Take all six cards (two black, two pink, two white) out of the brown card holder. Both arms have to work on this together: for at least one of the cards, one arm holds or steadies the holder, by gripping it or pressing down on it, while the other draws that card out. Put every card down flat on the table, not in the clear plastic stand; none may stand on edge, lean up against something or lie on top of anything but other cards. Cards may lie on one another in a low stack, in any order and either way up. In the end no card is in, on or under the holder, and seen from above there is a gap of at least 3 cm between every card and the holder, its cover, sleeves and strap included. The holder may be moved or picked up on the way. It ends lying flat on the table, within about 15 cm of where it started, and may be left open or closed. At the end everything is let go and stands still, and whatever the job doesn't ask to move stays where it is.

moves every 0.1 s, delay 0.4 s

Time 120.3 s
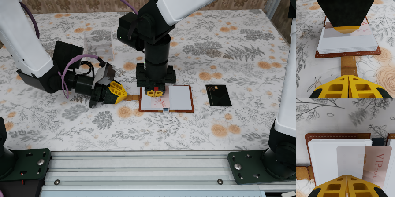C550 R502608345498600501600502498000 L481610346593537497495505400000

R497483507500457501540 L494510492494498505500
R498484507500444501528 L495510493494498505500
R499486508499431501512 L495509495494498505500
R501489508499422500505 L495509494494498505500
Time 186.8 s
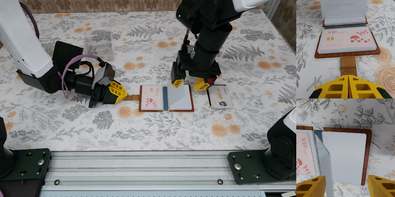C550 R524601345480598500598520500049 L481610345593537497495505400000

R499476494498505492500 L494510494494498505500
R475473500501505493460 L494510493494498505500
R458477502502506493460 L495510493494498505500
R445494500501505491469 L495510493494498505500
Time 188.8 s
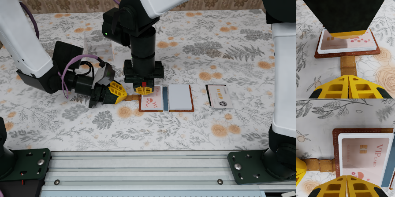C550 R494606345499600498600501498000 L481610345593537497495505400000

L495510493494498505500
L495510493494498505500
L495510493494498505500
R500505499 L494510494494498505500
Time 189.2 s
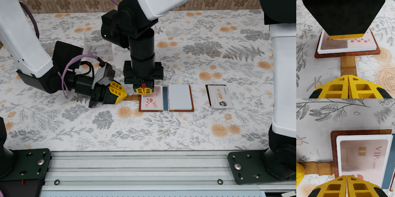C550 R494606345501600500600499497000 L481610345593537497495505400000

R501511500500498500500 L494510494494498505500
R501514499 L494510493494498505500
R503516498 L495510493494498505500
R505513497 L495510493494498505500
R505509497 L495510493494498505500
R509506496 L494510494494498505500
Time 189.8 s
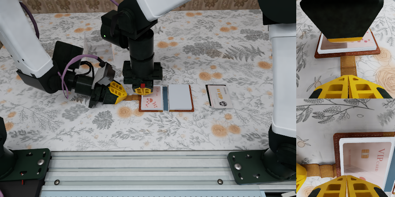C550 R493608346499600501600501497000 L481610345593537497495505400000

R513505495 L494510494494498505500
R517505495 L494510493494498505500
R521505494498499498500 L495510493494498505500
R524505494498499497500 L495510493494498505500
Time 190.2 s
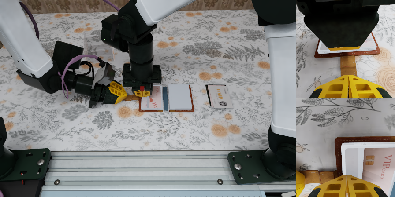C550 R493610346499600501600501497000 L481610345593537497495505400000

R527506492497498496500 L495510494494498505500
R527506492496498495500 L494510494494498505500
R529506491496499494500 L494510493494498505500
R531506491495499494500 L494510493494498505500
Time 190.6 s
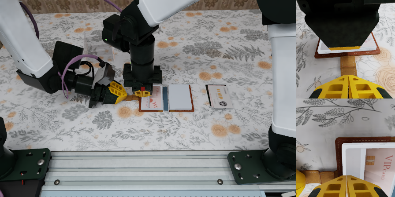C550 R493610346496600503600504497000 L481610345593537497495505400000

R532506491495499494500 L495510493494498505500
R534506491495499493500 L495510493494498505500
R533506490495499493500 L495510493494498505500
R532506490495499493500 L494510494494498505500
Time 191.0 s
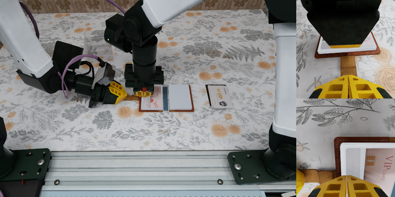C550 R494610346494600504600506498000 L481610345593537497495505400000

R530506490495499493500 L495510494494498505500
R528506491495499493500 L494510494494498505500
R527506491495499493500 L495510493494498505500
R527506491495499493500 L494510493494498505500
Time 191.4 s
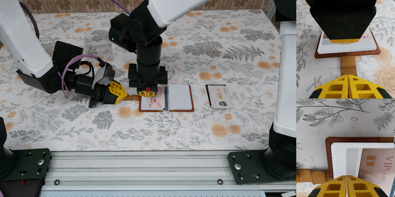C550 R496610346494600504600506498000 L481610345593537497495505400000

R527506491495499493500 L495510493494498505500
R526506491495499493500 L494510493494498505500
R524506491495500493500 L495510494494498505500
R519505491496500494500 L494510494494498505500
R517505491496499494500 L494510493494498505500
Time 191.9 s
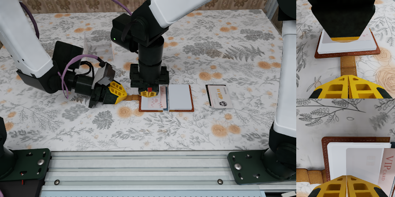C550 R497610346494600504600506499000 L481610345593537497495505400000

R517505491496500494500 L494510493494498505500
R517505491496500493500 L495510493494498505500
R517505491496500493500 L495510493494498505500
R517505491495500493500 L495510494494498505500
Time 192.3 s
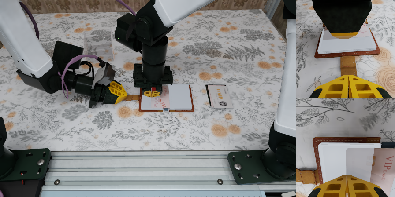C550 R499610346494600504600506499000 L481610345593537497495505400000

R517505491496500493500 L494510494494498505500
R517505491496500493500 L494510494494498505500
R517505491496500493500 L494510493494498505500
R517505491496500493500 L495510493494498505500
R517505491496500494500 L495510493494498505500
R509499494496500493500 L495510493494498505500
R501492497496500493500 L494510494494498505500
R502484496495500493540 L494510494494498505500
R497476499498500497540 L494510493494498505500
R495476502500487500540 L495510493494498505500
R494479504501475502540 L495510493494498505500
R494480507501457503540 L495510493494498505500
